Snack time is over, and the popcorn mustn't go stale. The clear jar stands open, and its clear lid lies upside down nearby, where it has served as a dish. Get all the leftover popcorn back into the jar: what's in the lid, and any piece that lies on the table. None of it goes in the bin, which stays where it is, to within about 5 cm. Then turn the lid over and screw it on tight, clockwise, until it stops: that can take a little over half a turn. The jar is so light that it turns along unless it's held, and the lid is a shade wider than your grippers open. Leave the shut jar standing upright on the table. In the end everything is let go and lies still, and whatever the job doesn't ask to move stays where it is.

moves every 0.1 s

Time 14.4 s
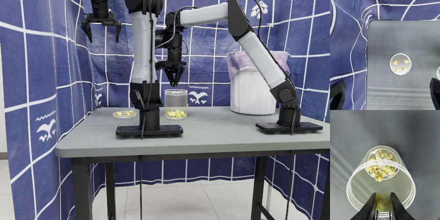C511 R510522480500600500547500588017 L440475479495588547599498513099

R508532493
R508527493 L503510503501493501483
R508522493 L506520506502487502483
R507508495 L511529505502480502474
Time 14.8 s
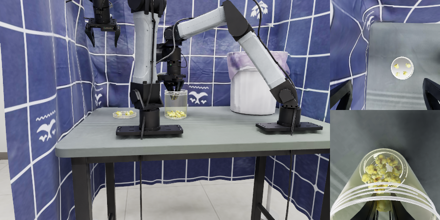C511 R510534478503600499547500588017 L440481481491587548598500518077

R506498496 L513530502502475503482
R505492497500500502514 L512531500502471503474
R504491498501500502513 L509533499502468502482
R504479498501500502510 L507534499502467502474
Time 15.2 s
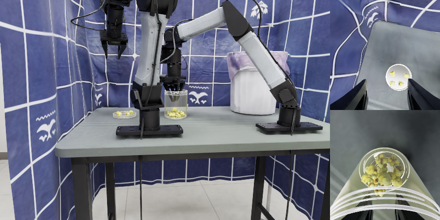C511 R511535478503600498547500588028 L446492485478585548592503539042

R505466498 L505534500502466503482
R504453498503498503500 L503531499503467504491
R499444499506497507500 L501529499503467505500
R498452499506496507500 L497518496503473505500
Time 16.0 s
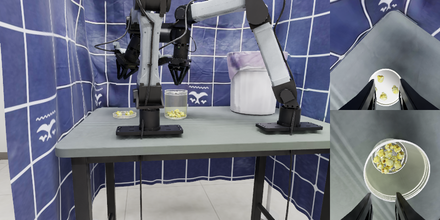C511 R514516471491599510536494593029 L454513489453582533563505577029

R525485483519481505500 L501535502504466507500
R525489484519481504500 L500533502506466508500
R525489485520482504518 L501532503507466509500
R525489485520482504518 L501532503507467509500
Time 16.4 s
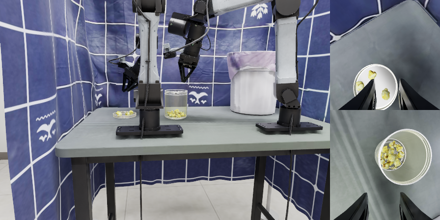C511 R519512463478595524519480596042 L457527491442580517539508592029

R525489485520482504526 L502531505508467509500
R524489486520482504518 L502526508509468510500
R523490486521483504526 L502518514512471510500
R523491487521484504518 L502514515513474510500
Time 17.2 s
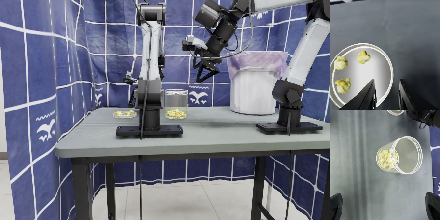C511 R529506451455580540494453588098 L461542492433574496498504600029

R513497498511493501500 L497492508503499505500
R510498500510495501500 L497492508503500504500
R510500500510495500500 L497495506501500504500
R510500499509495500500 L498497503
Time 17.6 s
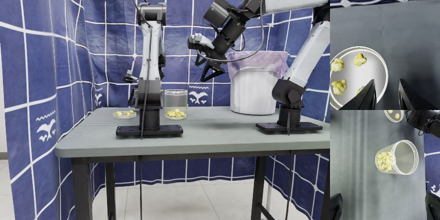C511 R531504449449576542490447584098 L460541494431572497497501600029

R510499499509495500500 L499499502
R509499499509496500500
R508500500508497500500
R506502503507499500500
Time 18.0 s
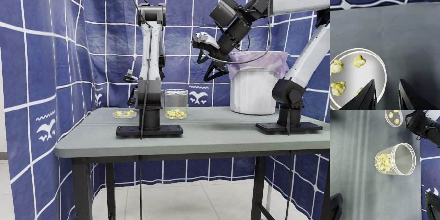C511 R532503446445572543487442581098 L460540494430571497497501600029

R505503505505500499500
R504503505505500498500
R504503505504500498500
R504503505504501498500
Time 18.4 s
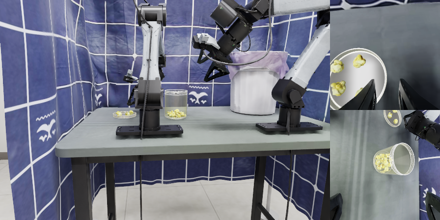C511 R533504447446571544486441579098 L460540494430571497497501600029

R503502504503501499500
R502501503
hold
hold
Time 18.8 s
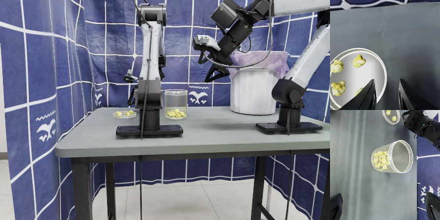C511 R533504448447571546486439578098 L460540494430571497497501600029

hold
hold
L492512495498500500500
L484524490495499500500
L486523487494500501500
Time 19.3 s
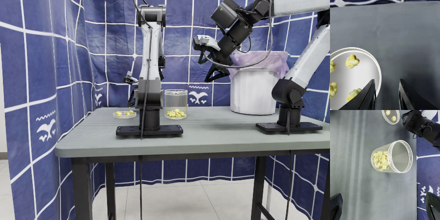C511 R533504448446571546486439578098 L459543495430571497496500600029

L485525481492500500500
L487523486494501500500
L487521487495501500500
L489521485494501499500
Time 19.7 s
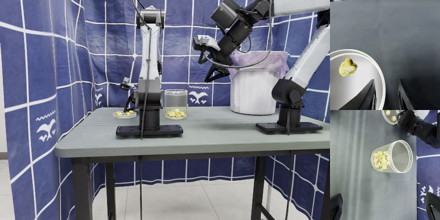C511 R533504448446571546486439578098 L455549494430571496497502600029

L493514487495501499495
L496508489496500499495
L500503493498500499492
L504498498501500499492
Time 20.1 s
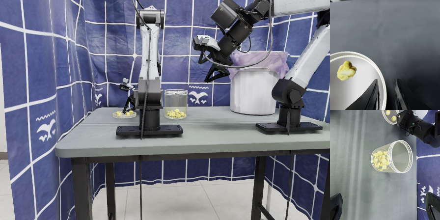C511 R533504448446571546486439578098 L455550494430571497497502600020

L504498498501500499492
L502498498501500499493
L502498499501500499494
L501498499502499499495
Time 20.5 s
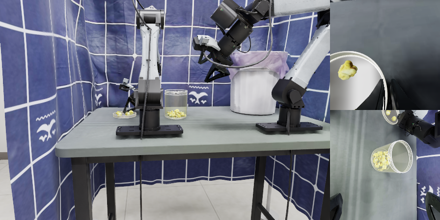C511 R533504448446571546486439578098 L455550494430571496497503600008

L501499499502499499495
L501499499502499499495
L501499499
L501499499
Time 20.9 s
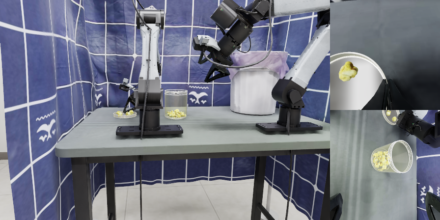C511 R533504448446571546486439578098 L455550494429571496497502600003

L502487499
L503475499
L511465501502504499506
L518459507505507499500
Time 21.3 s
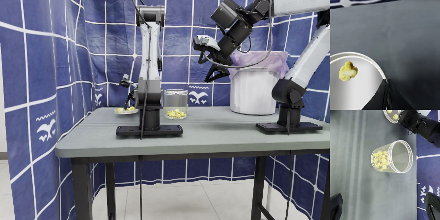C511 R533504448446571546486439578098 L457544491431572496498504600003

L527463508505511498500
L531468507505513497500
L531470505503515497500
L529470502501516497500
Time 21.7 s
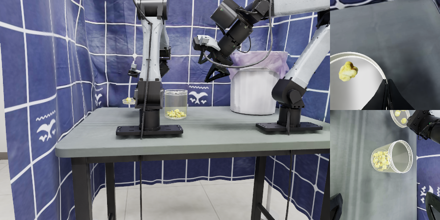C511 R533504448446571546486439578098 L468533494434575510512497599003

L527469499500517497500
L526469499499517497500
L528470499499517498500
L529471501500516498500
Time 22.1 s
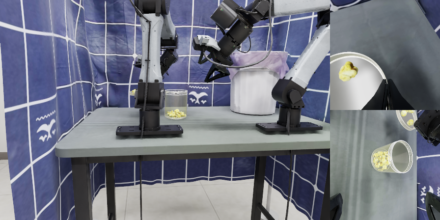C511 R533504448446571546486439578098 L477524492440577520528497596003

L533472503501515498500
L534472503502514498500
L536475502502512498500
L537478501502511498500
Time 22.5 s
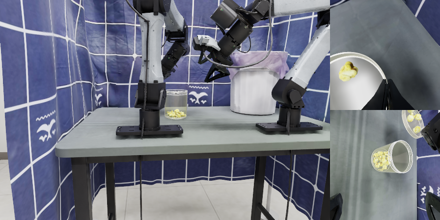C511 R533504448446571546486439578098 L489517491445579529543497590003

L539481501503509498500
L539483501504507497500
L539486501504505497500
L540490501503505498500
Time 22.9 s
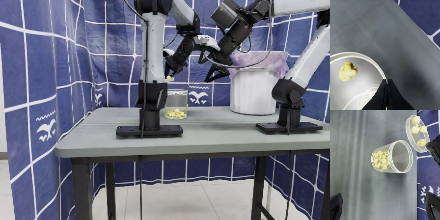C511 R533504448446571546486439578098 L503512490451579536552493585003

L540494501502504498500
L541498500502504499500
L540499500502503499500
L540500500502502499500
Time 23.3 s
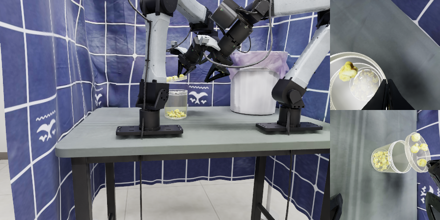C511 R533504448446571546486439578098 L517511488455580540558492581003

L527501502
L523501502501500500500
L521501502501501500500
L523501502
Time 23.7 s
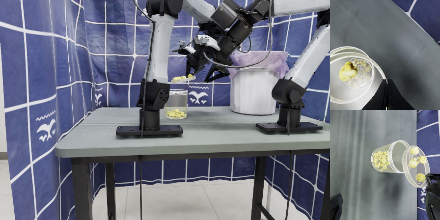C511 R533504448446571546486439578098 L525511488457580542559490580003

L519502502
L516502502500501501500
L513502503
L512502502
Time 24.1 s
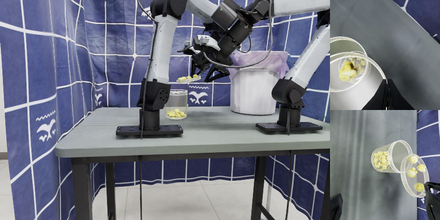C511 R533504448446571546486439578098 L530511487458580543560489579003

L511502503
L511503502
L511503503500501501500
L509503503
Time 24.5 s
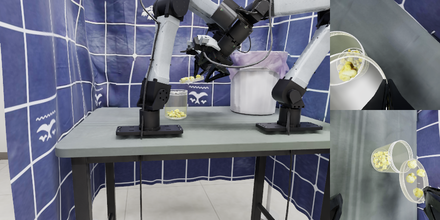C511 R533504448446571546486439578098 L532511487458580543560489579003

L506502503
L504502504
L503502504
L503502504
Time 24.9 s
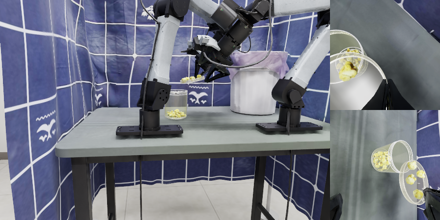C511 R533504448446571546486439578098 L533511487459580543561489579003

L503502503
L501502502
hold
hold
